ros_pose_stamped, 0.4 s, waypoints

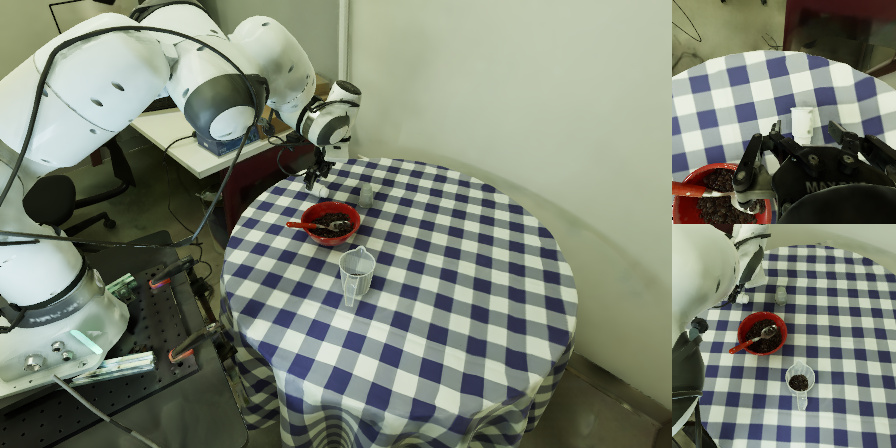R 640 249 44, -15 31 -94, 91 42 -1, 83. Camera 194 -562 672, 41 64 -65, 84 -54 0
pose: {position: {x: 0.6403, y: 0.2491, z: 0.0443}, orientation: {x: -0.530, y: -0.830, z: -0.091, w: 0.147}}
gripper: {position: 0.0825}

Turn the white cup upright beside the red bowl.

pose: {position: {x: 0.6401, y: 0.2475, z: 0.0515}, orientation: {x: -0.529, y: -0.842, z: 0.057, w: -0.086}}
gripper: {position: 0.0823}
